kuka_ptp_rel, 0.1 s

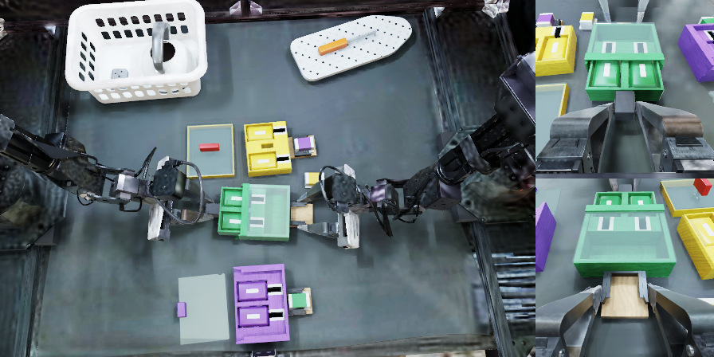R joints 19 17 60 28 -47 -6, -58 -89 18, 7 84 -53, 100 -9 -1, 46. L joints -6 11 63 -1 -39 -1, -41 95 27, -9 -81 -58, -99 10 1, 21. Camera -279 -7 831, 34 -2 -94, -6 -100 0

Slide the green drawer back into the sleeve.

R: GRIP(0.1)
L: PTP_REL {A1 -0.01, A2 0.29, A3 -0.65, A4 -0.03, A5 0.36, A6 0.02}
L: GRIP(0.0)
